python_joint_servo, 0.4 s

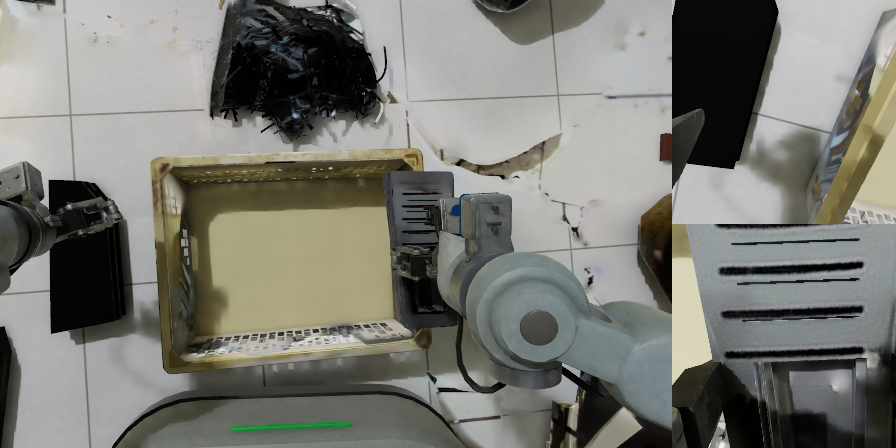R joints -29 31 -46 125 121 -23 73, 277 -187 213, 14 0 -99, 4 -100 1, 74. L joints 47 -24 18 -113 -135 24 -66, 308 275 197, 5 -7 -100, 38 -92 8, 100. Camera 293 14 886, 3 -11 -99, -1 -99 11
right.servo_j([-0.503, 0.547, -0.804, 2.174, 2.107, -0.394, 1.275])
right.gripper.move(0.074)
left.servo_j([0.826, -0.420, 0.321, -1.975, -2.358, 0.411, -1.151])
left.gripper.move(0.100)

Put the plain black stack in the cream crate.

right.servo_j([-0.476, 0.799, -0.873, 2.149, 2.110, -0.277, 1.452])
right.gripper.move(0.058)
left.servo_j([0.964, -0.285, 0.409, -1.977, -1.930, 0.503, -0.813])
left.gripper.move(0.101)
